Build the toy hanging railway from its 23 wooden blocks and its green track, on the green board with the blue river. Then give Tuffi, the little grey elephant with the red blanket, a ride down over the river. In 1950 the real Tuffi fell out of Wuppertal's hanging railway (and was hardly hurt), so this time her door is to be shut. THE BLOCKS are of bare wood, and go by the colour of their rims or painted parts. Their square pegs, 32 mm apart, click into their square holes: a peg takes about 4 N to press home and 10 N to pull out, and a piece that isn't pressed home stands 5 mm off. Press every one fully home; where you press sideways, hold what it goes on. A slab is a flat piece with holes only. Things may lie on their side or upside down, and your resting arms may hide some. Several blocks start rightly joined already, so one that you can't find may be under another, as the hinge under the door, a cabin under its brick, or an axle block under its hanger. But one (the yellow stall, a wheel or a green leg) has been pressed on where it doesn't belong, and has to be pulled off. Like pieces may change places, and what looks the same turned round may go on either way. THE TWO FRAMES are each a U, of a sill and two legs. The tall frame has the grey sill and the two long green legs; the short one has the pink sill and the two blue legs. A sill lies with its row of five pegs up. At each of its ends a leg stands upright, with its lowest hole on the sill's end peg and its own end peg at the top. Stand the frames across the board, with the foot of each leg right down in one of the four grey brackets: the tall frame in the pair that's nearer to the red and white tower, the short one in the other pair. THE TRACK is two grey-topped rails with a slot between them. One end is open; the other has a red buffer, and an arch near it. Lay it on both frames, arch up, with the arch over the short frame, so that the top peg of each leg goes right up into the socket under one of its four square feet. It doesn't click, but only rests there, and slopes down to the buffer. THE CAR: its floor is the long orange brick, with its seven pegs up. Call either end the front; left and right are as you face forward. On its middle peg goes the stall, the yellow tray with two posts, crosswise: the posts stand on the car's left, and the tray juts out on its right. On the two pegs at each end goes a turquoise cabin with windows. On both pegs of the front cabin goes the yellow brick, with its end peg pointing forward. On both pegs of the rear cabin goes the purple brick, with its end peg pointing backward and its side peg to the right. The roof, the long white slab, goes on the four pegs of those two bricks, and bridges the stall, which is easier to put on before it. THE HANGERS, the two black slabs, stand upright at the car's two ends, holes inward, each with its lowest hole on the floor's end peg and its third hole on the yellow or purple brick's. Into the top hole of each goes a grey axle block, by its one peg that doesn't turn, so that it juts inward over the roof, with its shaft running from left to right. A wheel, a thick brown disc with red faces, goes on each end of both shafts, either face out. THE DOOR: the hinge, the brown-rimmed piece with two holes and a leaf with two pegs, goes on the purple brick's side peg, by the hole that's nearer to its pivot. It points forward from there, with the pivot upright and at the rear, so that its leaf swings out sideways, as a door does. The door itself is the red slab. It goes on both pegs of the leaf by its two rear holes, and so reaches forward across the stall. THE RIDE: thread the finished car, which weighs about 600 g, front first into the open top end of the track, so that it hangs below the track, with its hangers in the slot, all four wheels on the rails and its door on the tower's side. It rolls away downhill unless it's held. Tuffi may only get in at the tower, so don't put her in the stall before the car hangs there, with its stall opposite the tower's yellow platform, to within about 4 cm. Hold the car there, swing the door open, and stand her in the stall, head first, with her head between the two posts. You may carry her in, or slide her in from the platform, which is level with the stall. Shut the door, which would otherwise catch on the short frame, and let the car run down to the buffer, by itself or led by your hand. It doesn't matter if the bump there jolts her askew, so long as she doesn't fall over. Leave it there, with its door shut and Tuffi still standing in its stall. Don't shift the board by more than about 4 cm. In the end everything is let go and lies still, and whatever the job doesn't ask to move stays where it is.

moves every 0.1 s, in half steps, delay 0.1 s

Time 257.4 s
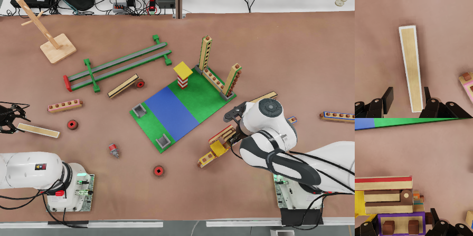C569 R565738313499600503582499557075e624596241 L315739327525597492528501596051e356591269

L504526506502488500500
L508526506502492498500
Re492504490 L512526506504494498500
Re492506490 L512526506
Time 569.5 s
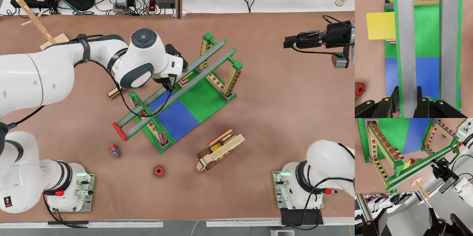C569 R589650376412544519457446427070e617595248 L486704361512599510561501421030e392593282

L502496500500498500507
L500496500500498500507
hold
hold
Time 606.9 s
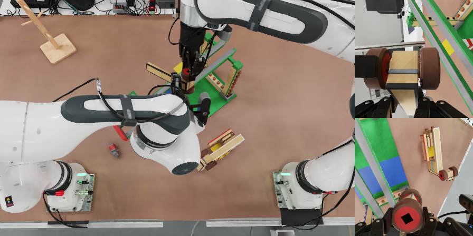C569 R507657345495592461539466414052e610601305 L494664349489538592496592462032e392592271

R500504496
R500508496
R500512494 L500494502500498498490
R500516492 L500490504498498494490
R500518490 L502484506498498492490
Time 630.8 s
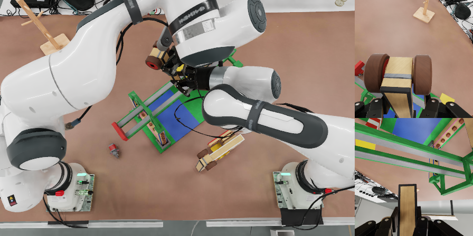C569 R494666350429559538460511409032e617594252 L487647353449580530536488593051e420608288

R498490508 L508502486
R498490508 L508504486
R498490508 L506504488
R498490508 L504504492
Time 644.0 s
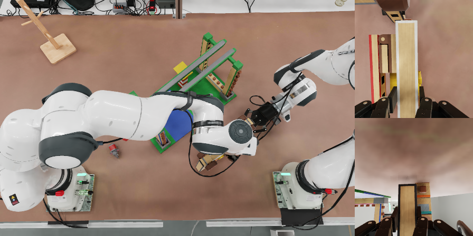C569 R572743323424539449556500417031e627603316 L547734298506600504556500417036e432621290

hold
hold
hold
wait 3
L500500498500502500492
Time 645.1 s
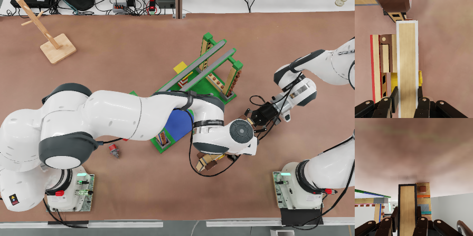C569 R572743323424539449556500417031e627603316 L547733298505600504556501417031e432621290

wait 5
L500500500498500500468
hold
hold
hold
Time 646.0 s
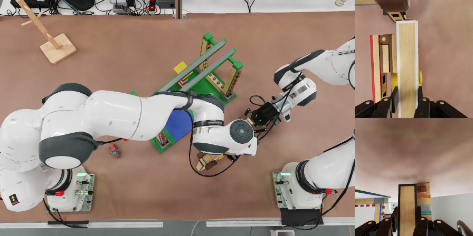C569 R572743323424539449556500417031e627603316 L547733298505600504556501417031e432621290

hold
hold
hold
hold
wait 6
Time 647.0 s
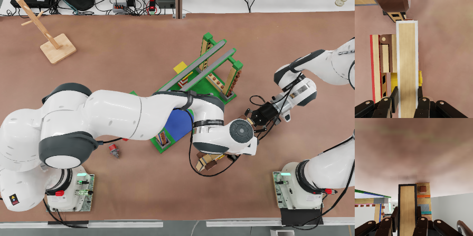C569 R572743323424539449556500417031e627603316 L547733298505600504555501417031e432621290

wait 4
R504504492
R506506482
R510508474
R510508470498500500490
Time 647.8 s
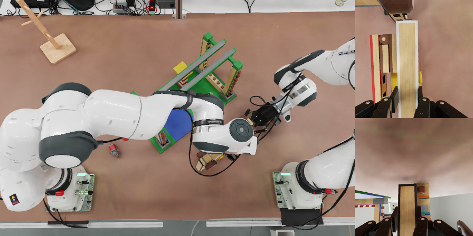C569 R572744322424539449556499417031e627603316 L546733298505600503555500417031e432621290

R508506474
R508504478
R508504482
R508504482
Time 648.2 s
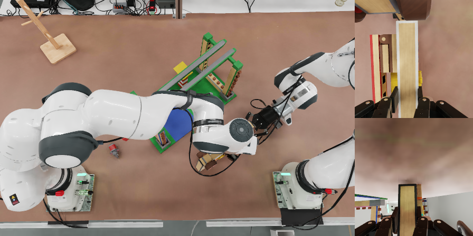C569 R573745318424539448555497417031e627603316 L546733298505600503555500417031e432621290

R508504484
R504502488
R502500492
R500500494
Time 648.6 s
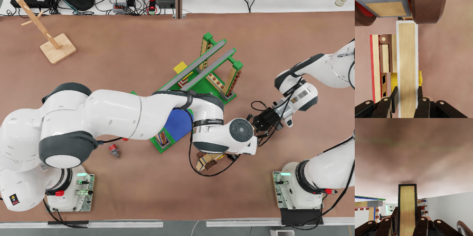C569 R574745316424539448556496417031e627603316 L546733298505600503555500417031e432621290

R498500496
R496500496
R496500496
R496500496
R496500496
R496500496
R496498498
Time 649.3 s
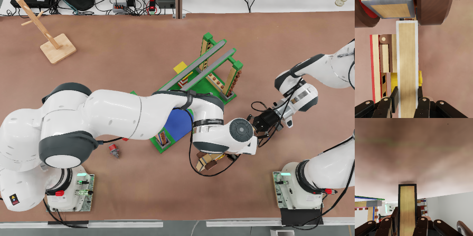C569 R574745315424539447556497417031e627603316 L547733298505600503556500417031e432621290

R494498500
R494498502
R494498504
R494498504
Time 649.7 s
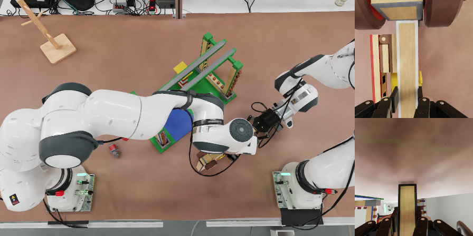C569 R574745315424539447557498418031e627603316 L547733298505600503556500417031e432621290

R496498504
hold
hold
hold
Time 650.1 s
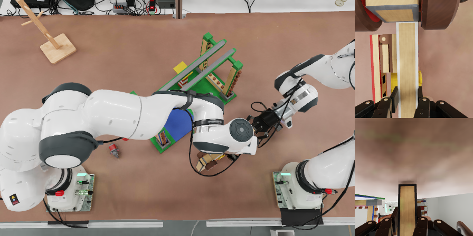C569 R573745315424539448556499417031e627603316 L547733298505600503556500417031e432621290

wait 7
R500502498
R500504496498500500490
R500506496
R498508496
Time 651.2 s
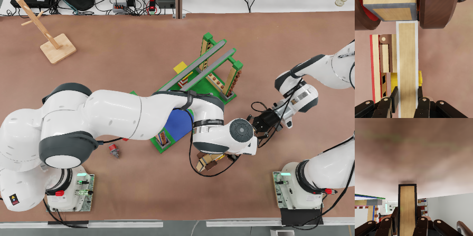C569 R573745315424539448556499417031e627603316 L547733298505600503556500417031e432621290

R498508498
R496508498
R496508498
R496508498
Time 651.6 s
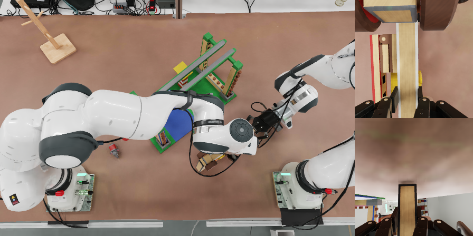C569 R573745315424539448555499417031e627603315 L547733298505600503556500417031e432621290

R498508496
R498508496
R498508496
R496508496
R494508496
R492508494
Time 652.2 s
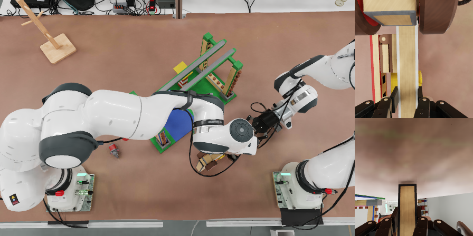C569 R572745315423539449555498417031e627603315 L547733298505600503556500417031e432621290

R490506492
R490506490
R490504490
R490504490
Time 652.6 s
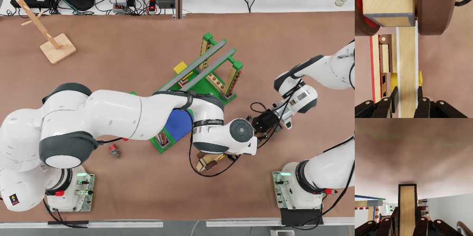C569 R572745315423539449555499416031e627603316 L547733297505600503556500417031e432621290

R490504490
R490504490
R490504490
R490504490
R490502490
R490502492
R494500496
hold
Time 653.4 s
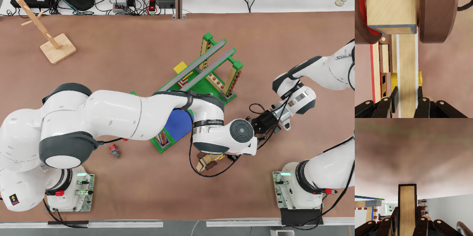C569 R571746313424539449555499417032e626603316 L547733297505600503556500417031e432621290

hold
R498500498
R496500498
R490500494 L506500506
R484500490 L512500510
R480500486 L516500514
R474500484 L522500518
R474500482 L526500520
R474498482496498502490 L530500520
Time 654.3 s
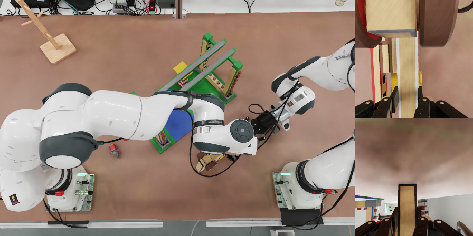C569 R570746313424539449555499417032e625603316 L546733297504600503556501417031e432621290

R478498484498498500490 L530500520
R476500486 L530500520
R478502484498498498490 L530500520
R478502484500500496490 L530500520502500494490
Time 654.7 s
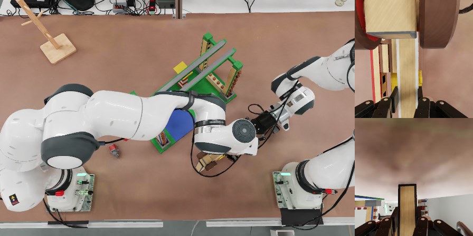C569 R570746313424539449555499417032e625603316 L546733297503600503556501417031e433622290

R478502482498500498490 L530500522502500494490
R480500482 L530500520502500494490
R480500482498500500490 L530500522502500494490
R478500484 L530500522502500494490
R486500488 L524500516500500494490
R492500492 L518500512500500494490
R496500494 L514500510500500494490
R500500498 L508500506500502494490
R506500500 L504500504500502494490
R506500502 L502500504502502494490
R510500504 L498500500502502494490
R514500506 L494500498502502494490
R514500506 L494500498500502494490
R514500506 L494500498
R514500506 L494500498
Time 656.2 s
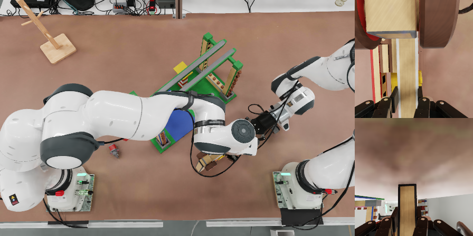C569 R570746313423539449555499417032e625603316 L546733297503600504556501417031e433621290

R514500506 L494500498
R514500506 L494500498
R514500506 L494500498
R512500506 L494500498
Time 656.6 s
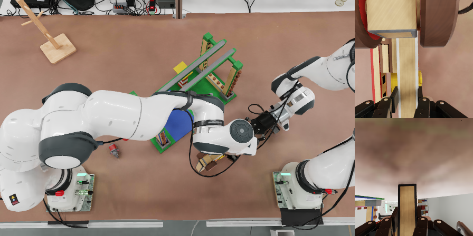C569 R570746313423538449555499417032e625603316 L546733297505600504556500417031e432621290

R512500508 L492500498
R510500508 L490500498
R508500508 L488502498
R506500508 L488502498
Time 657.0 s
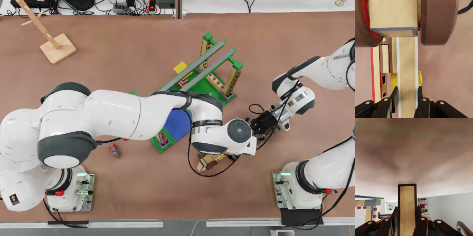C569 R571746313423537448556498417032e626604317 L547733297507600503556499417031e432620290

R506500508 L486502498
R504500508 L486502498
R504500508 L486502498
R504500508 L486502498
R504500508 L486502498
R504500508 L486502498
R504502508 L486502498
R504502508 L486502498
R504500504 L494500498500500502490
R502498500500500500490 L500500500
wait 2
R502498500500500500518
R502498500500500500518
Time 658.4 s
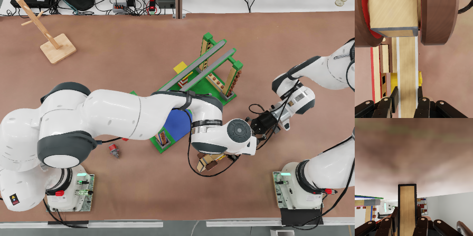C569 R571746313424537447556498417031e626604317 L547733297507600503555499417031e432620290

R500500500500500500518
R498498502500502500511
R492498498
R490498494
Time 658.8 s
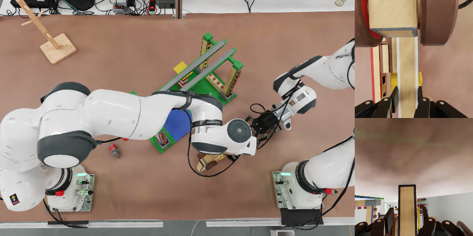C569 R572746313423537448556498417049e627604317 L547733297507600503555499417031e432620290

R488498494
R490498494 L504498502
R490500494 L506498502
R492500496 L506498502
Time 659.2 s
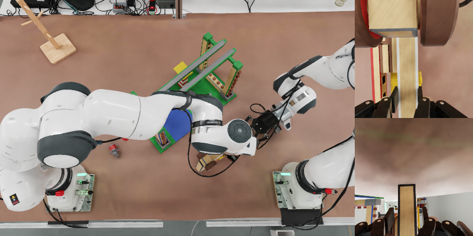C569 R572746313423537448556498417049e627604317 L546733297506600503555499417031e432620290

R492500498 L506498502
R494498500500502500500 L508498502
R496494502498502502500 L508498502
R498488502498502506500 L508498502
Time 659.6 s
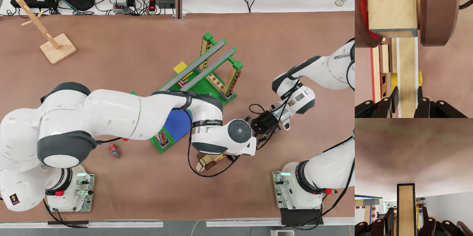C569 R571745312424537447557498418049e626604317 L546733297506600503555499417031e432620290

R498482502496502508500 L508498502
R500478502496504512500 L508498504
R502474504494504514500 L508498502
R506480508496504512500 L508498502
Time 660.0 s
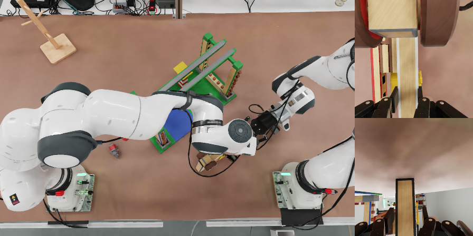C569 R570743311423533446557498418049e626604317 L546733297506600503555500417031e432620290

R508482510496504512500 L506498502
R510484508498502512500 L506498502
R510488508498502510500 L506498502
R510492506500500510500 L504498502
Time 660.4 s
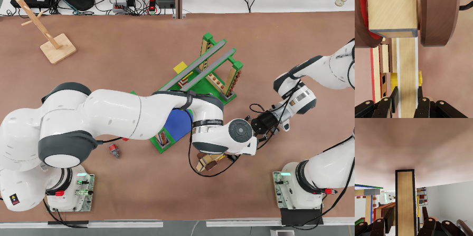C569 R569740311420528446555498417049e627604317 L547733297506600503556499417031e432621290

R508492504500500510500 L504498502
R504496502500500508500
R502500500502500508500
R504502500502500506500
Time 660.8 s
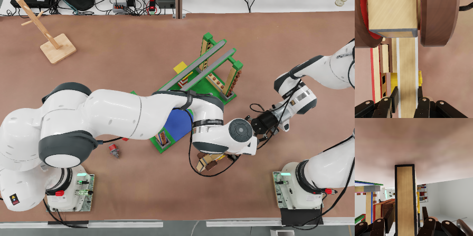C569 R568738311420526446555498417049e627604317 L547733297506600503556499417031e432621290

R504504502502500506500
R504504502
R506504502
R506504502
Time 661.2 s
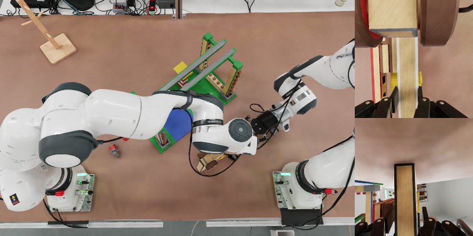C569 R568738311420525446555498417049e627604317 L547733298506600503556499417031e432621291

R506504502
R506504504
R504504504
R504502504
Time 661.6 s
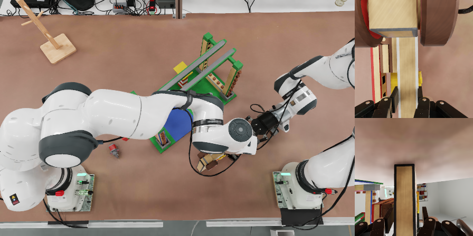C569 R568738311419524446555499417049e627604318 L548733298507600503556499417031e432621291

hold
hold
hold
hold
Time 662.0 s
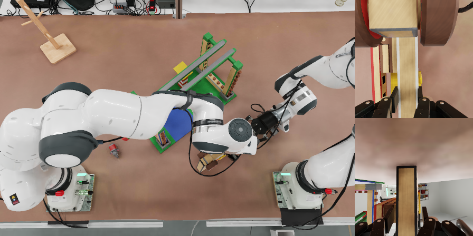C569 R568739311418524447554500416049e628605319 L548733298507600503556499417031e432621291

hold
hold
hold
hold
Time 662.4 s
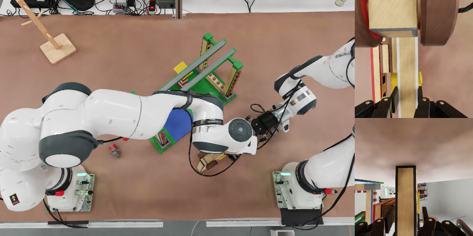C569 R568739311419524446555500417049e628605319 L548733298507600503556499417031e432621291

hold
R502498502498498498494
R502500504498498496494
R502500504498498496487
R500500504498500496493
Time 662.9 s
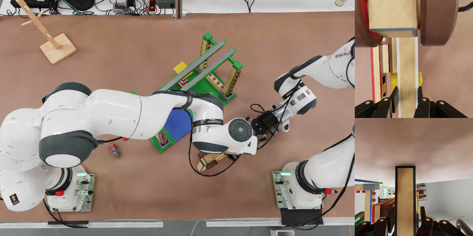C569 R569739311420524446556500417043e628605319 L548733298507600503555499417031e432621291

R500498502498500496493
hold
hold
hold
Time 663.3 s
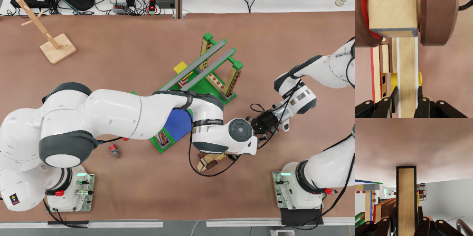C569 R569739311420524445556499417036e628605319 L548733298507600503555499417031e432621290

hold
hold
hold
hold
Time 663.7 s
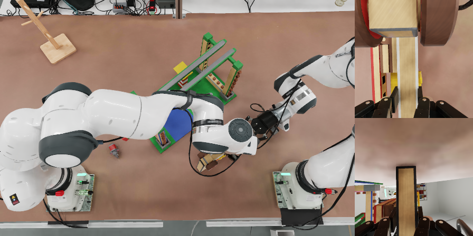C569 R569739311420524445556498417036e628605319 L548733298507600503555499417031e432621290

R500500498500498500492
R500500498500498500492
R500500498500500500493
hold
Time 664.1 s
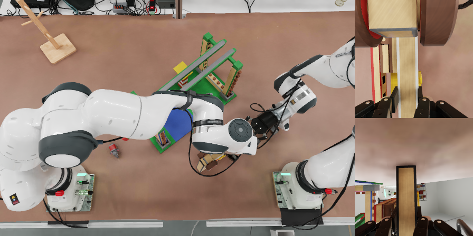C569 R569739311420524445556498417032e628605319 L547733298507600503555499417031e432621290

hold
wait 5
R500500500500500500468
hold
hold
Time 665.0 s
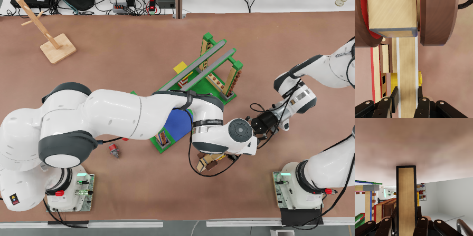C569 R569739311420524445556498417032e628605319 L547733297507600503555499417031e432621290

hold
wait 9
L500500500500500498518
L498500500500500498518
L500502500500500498518
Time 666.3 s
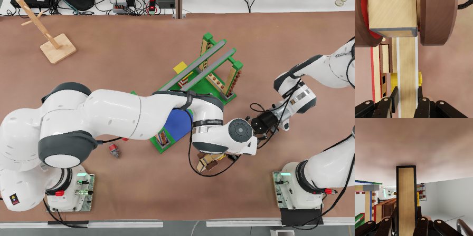C569 R569738311420524445557498418032e628605319 L547733297507600503555499417033e432620290

L500502500500500498514
L500512494
L500522490
L502524490
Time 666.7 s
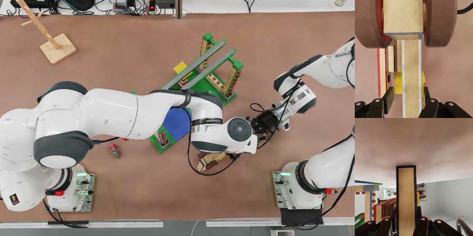C569 R569739311420524445556498418032e628605319 L547730299507600505556500417049e431619290

L506518492
L510512496
L512508498
L510504500
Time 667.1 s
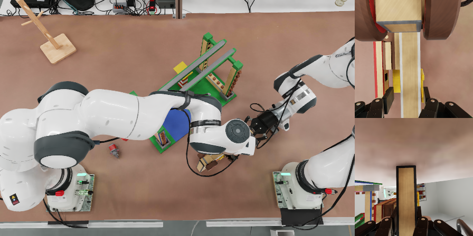C569 R569739311420524445556498418032e628605319 L546733297507600504555499417049e431619290

L510502500
L508492500
L508486500
L502472498
